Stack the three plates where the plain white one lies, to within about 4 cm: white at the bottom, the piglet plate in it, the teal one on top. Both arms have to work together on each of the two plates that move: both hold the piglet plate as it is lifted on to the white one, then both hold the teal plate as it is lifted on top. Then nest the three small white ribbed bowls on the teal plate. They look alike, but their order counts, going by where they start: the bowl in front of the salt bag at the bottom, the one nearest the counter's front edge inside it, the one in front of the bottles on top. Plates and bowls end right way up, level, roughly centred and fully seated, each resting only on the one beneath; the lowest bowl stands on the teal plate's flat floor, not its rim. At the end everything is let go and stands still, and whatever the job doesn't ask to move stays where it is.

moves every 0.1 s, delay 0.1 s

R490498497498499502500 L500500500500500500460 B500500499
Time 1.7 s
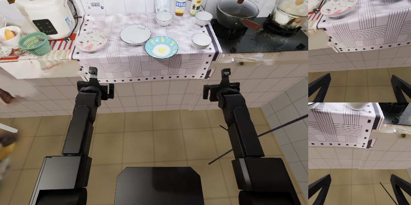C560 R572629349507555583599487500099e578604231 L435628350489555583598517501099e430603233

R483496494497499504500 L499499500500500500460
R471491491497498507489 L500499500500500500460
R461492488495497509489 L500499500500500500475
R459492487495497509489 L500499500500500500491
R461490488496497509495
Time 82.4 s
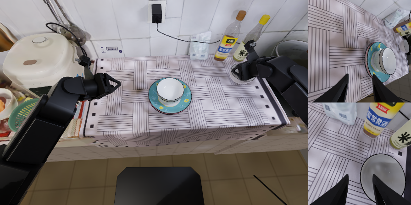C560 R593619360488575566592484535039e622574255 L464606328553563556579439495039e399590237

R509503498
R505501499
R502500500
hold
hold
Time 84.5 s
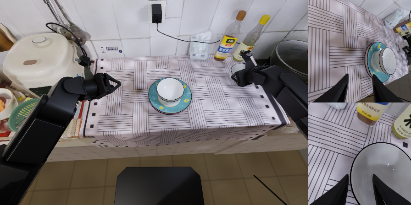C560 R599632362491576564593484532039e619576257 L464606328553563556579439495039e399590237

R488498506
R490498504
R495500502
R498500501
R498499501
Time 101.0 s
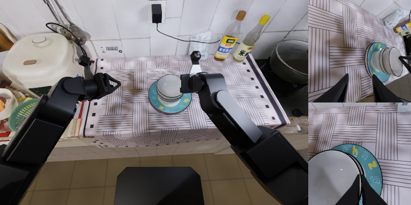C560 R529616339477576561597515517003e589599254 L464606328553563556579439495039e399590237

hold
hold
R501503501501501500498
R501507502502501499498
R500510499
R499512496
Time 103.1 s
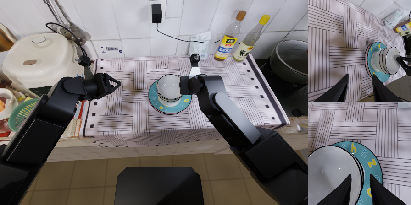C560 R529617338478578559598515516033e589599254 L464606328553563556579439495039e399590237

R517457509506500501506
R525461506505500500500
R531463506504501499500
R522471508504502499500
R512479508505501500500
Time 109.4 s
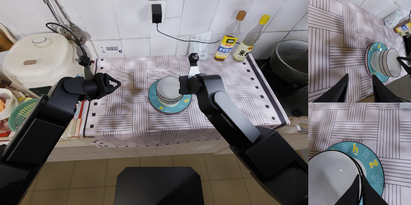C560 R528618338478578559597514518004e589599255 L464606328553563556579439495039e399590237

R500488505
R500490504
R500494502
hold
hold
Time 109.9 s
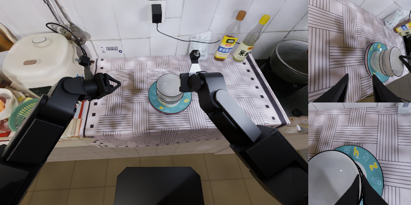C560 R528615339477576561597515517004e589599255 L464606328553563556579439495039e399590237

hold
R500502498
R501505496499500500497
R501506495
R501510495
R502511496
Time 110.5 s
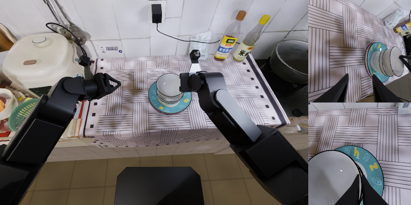C560 R528615339477576561597516518004e589599255 L464606328553563556579439495039e399590237

R502514495
R503515494497501499497
R503513495497501499497
R503512495497501499497
R503511496
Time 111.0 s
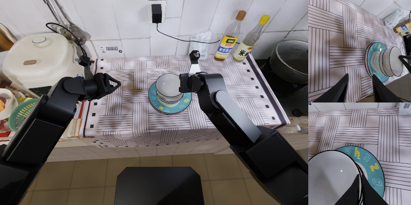C560 R528615339476575562597516518004e589599254 L464606328553563556579439495039e399590237

R503511496
R502511496
R502509496
R501505498
hold
hold
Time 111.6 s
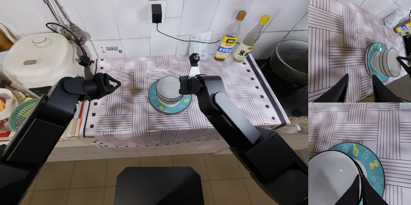C560 R528618338477576560597516517004e589600254 L464606328553563556579439495039e399590237

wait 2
R500502499
R500504499
R500505498
R500506499
R500505499
R500504498
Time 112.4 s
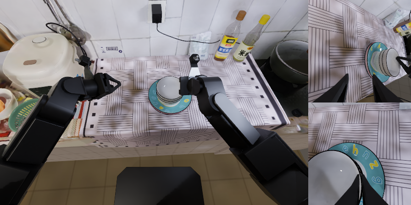C560 R528618338477576561597516517004e589600253 L464606328553563556579439495039e399590237

R501504498
R501504498
R501504498
R501504498
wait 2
R500500500500500499514
R500500500500500499509
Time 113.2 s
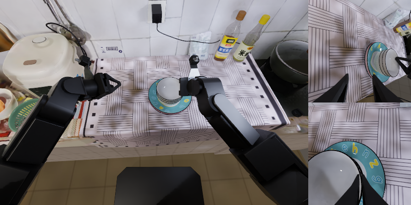C560 R529619338477576560597516517005e588600253 L464606328553563556579439495039e399590237

R500500500500499500507
hold
hold
hold
R501495501501500499514
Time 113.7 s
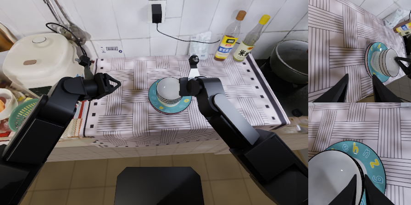C560 R528620338477576560597516517013e588600253 L464606328553563556579439495039e399590237

R502489501501500500514
R503479502501500500518
R503469503502500501512
R509461506504499500510
R517460506504500500505
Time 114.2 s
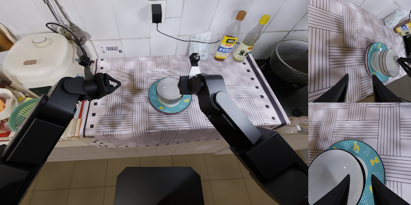C560 R528615336477578557597517517036e589599254 L464606328553563556579439495039e399590237

R524463506504501500500
R524464504504500500500
R516475503504500500500
R508483504504500500500
R501491502
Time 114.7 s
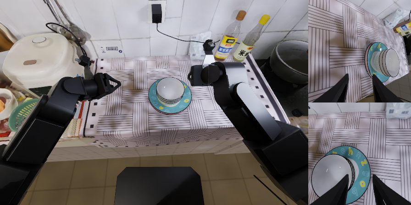C560 R537605337478578559597516516039e595595256 L464606328553563556579439495039e399590237

R501491502
R501491502
R501491502
R501493502
R502496502
R502498501
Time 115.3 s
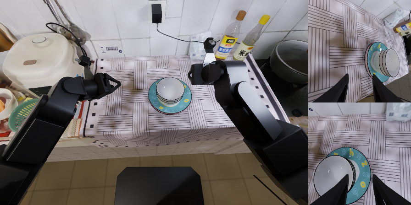C560 R536603338477577560597516517039e595595257 L464606328553563556579439495039e399590237

hold
hold
hold
hold
hold
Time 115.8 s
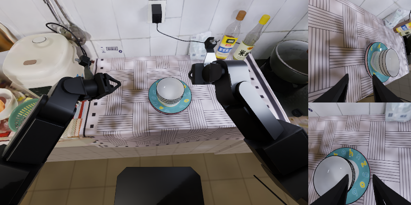C560 R537603338477577560597516517039e596595257 L464606328553563556579439495039e399590237

hold
hold
hold
hold
hold
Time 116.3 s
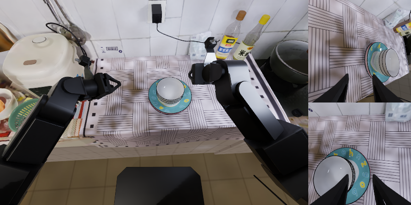C560 R537602338477576560597516517039e596595257 L464606328553563556579439495039e399590237

hold
hold
hold
hold
hold
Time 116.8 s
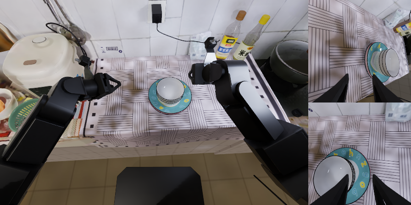C560 R537602338477576560597516517039e596595257 L464606328553563556579439495039e399590237

done
